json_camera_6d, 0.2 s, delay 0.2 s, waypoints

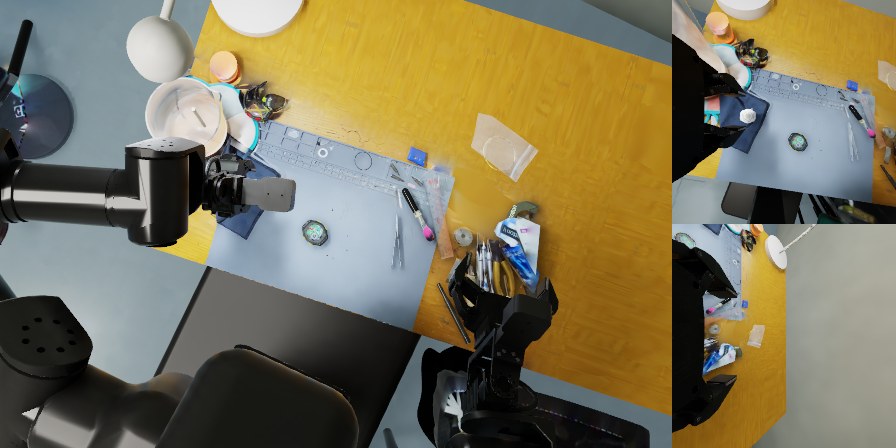R 245 55 1030, 23 -77 59, 95 30 2, 107. L -152 -64 1195, 22 -6 97, -10 99 9, 48. Camera 1281, 0 -4 -100
{"right": {"position": [0.245, 0.055, 1.030], "rotation": [0.192, -0.560, -0.806, 0.954, 0.300, 0.018], "gripper": 0.107}, "left": {"position": [-0.152, -0.064, 1.195], "rotation": [0.969, 0.119, -0.215, -0.103, 0.991, 0.086], "gripper": 0.048}}

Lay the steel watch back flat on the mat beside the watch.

{"right": {"position": [0.245, 0.055, 1.030], "rotation": [0.192, -0.560, -0.806, 0.954, 0.300, 0.018], "gripper": 0.107}, "left": {"position": [-0.153, -0.063, 1.216], "rotation": [0.956, 0.268, -0.121, -0.264, 0.963, 0.044], "gripper": 0.048}}
